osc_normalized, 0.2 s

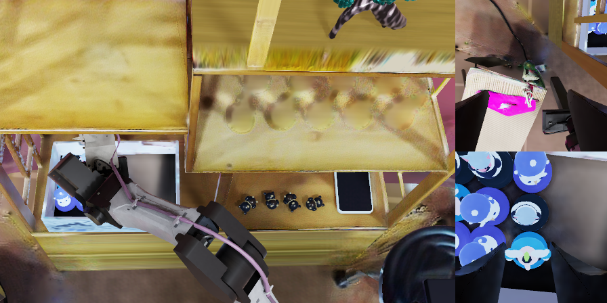R 339 125 39, 62 5 -78, 13 -99 4, 48. L 280 391 308, 45 -4 -89, -3 -100 3, 87. Camera -110 -6 1166, 43 -10 -90, -3 -100 9

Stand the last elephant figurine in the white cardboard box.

[0.002, 0.000, 0.001, 0.000, 0.000, 0.000, 0.36, 0.000, 0.000, 0.000, 0.000, 0.000, 0.000, -1.00]
